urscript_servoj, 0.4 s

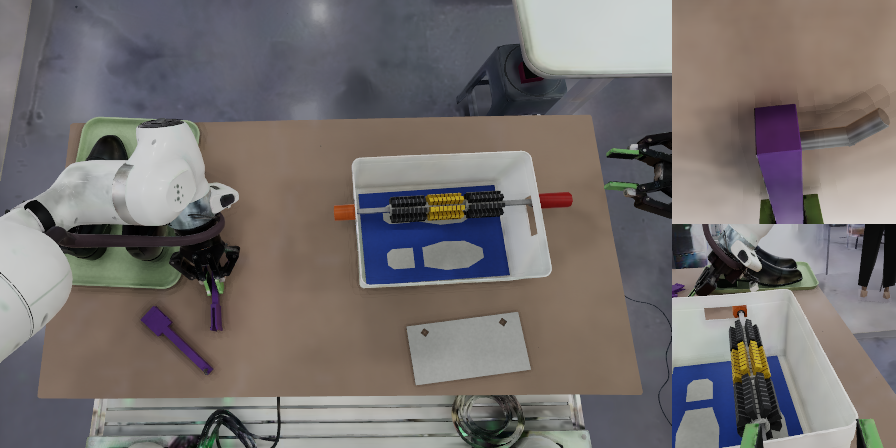R joints -58 18 27 -115 62 86 -136, 538 -458 224, 18 97 -19, 98 -17 8, 50. L joints -10 20 -5 -117 -12 97 -14, 377 243 19, -68 -7 -73, 9 -100 0, 12. Camera 305 3 847, 23 -1 -97, -2 -100 0
servoj([-1.0204, 0.3129, 0.4699, -1.9994, 1.0900, 1.4928, -2.3786]) # right
rq_move(100) # right
servoj([-0.1756, 0.3458, -0.0807, -2.0360, -0.2102, 1.7000, -0.2361]) # left
rq_move(219) # left

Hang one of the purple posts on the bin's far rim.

rq_move(101) # right
servoj([-0.1776, 0.2913, -0.0824, -2.0263, -0.2090, 1.6479, -0.2413]) # left
rq_move(255) # left
